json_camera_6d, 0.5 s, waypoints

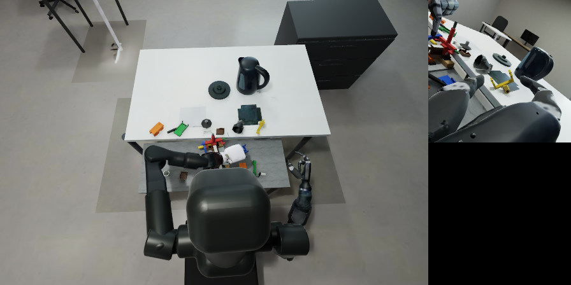R 391 75 982, -67 -66 33, 62 -75 -24, 46, tips -1 94 169, -4 160 182, -10 98 117, -31 99 119, -48 100 120. L 130 91 1037, 11 20 97, 96 -27 -6, 37, tips -7 109 158, -6 170 168, 8 110 110, 33 113 109, 41 114 111. Camera 1092, -2 -40 -92
{"right": {"position": [0.391, 0.075, 0.982], "rotation": [-0.405, -0.037, -0.914, 0.617, -0.748, -0.243], "gripper": 0.046, "thumb": [-0.001, 0.094, 0.169], "index": [-0.004, 0.160, 0.182], "middle": [-0.010, 0.098, 0.117], "ring": [-0.031, 0.099, 0.119], "little": [-0.048, 0.100, 0.120]}, "left": {"position": [0.130, 0.091, 1.037], "rotation": [-0.252, -0.941, 0.226, 0.961, -0.271, -0.055], "gripper": 0.037, "thumb": [-0.007, 0.109, 0.158], "index": [-0.006, 0.170, 0.168], "middle": [0.008, 0.110, 0.110], "ring": [0.033, 0.113, 0.109], "little": [0.041, 0.114, 0.111]}}

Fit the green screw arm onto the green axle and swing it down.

{"right": {"position": [0.391, 0.075, 0.982], "rotation": [-0.405, -0.036, -0.914, 0.617, -0.748, -0.244], "gripper": 0.050, "thumb": [-0.001, 0.095, 0.168], "index": [-0.004, 0.160, 0.182], "middle": [-0.010, 0.098, 0.117], "ring": [-0.031, 0.099, 0.119], "little": [-0.048, 0.100, 0.120]}, "left": {"position": [0.208, 0.139, 1.099], "rotation": [0.131, -0.967, -0.219, 0.988, 0.108, 0.112], "gripper": 0.035, "thumb": [-0.007, 0.110, 0.158], "index": [-0.006, 0.171, 0.168], "middle": [0.008, 0.110, 0.110], "ring": [0.033, 0.113, 0.109], "little": [0.041, 0.114, 0.111]}}
